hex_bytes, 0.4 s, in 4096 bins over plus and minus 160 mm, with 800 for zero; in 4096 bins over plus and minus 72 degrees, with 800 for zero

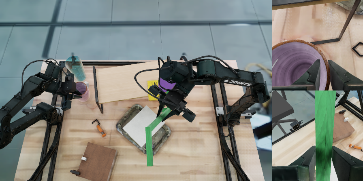R 86 716 227, -52 64 -57, -77 -6 63, 20. L -301 945 415, 67 74 5, 4 3 -100, 10. Camera 1072, -1 91 43, 100 1 0

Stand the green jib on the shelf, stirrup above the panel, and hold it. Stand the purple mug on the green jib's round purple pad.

61BC7A83B84C971712E4C800800800800800800FFF
